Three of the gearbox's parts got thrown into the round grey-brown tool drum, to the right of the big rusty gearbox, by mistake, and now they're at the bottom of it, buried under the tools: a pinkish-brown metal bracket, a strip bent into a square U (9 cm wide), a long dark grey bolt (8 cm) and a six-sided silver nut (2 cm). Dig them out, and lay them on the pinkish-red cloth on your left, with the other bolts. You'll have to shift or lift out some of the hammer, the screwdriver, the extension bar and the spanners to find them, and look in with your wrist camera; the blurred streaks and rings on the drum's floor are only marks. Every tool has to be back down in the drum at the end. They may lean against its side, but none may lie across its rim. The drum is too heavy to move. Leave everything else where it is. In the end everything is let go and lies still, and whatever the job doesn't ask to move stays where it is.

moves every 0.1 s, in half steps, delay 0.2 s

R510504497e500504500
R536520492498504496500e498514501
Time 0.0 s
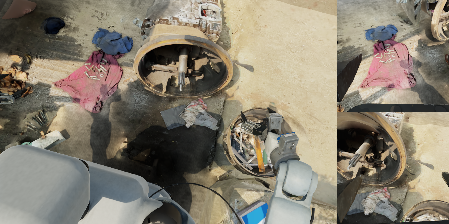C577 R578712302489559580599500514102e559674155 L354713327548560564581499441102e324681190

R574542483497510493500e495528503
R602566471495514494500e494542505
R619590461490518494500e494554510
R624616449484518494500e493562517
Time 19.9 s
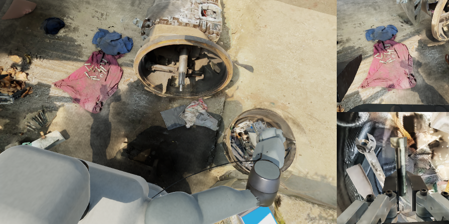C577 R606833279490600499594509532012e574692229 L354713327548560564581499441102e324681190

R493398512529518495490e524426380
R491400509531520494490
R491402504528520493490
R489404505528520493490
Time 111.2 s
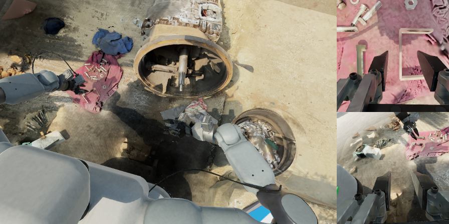C577 R488755294413543524539531587029e581670208 L378827360526594520557502418038e332683298

hold
hold
hold
hold
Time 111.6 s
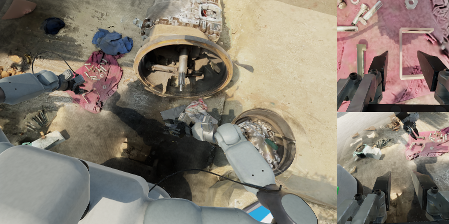C577 R488755294413543524539531587029e581670208 L377827360526594520557502418038e332683298

hold
hold
hold
hold
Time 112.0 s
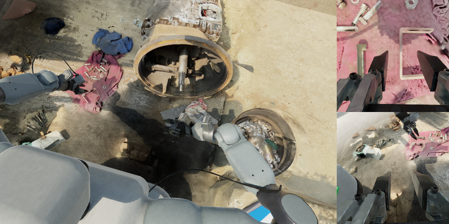C577 R488755294413543524539531587029e581670208 L377827360526594520557502418038e332683298

done
